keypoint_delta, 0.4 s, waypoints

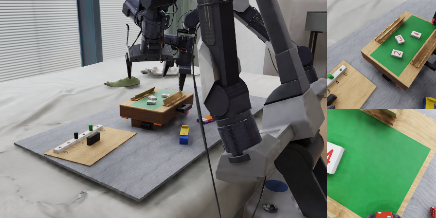R 69 316 1205, -11 99 1, -3 -1 100, 14. L -44 196 907, -12 84 53, 98 0 22, 95. Camera 436, 0 32 95, 100 0 0

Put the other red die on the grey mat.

R583494559494499520505500491 L500500500
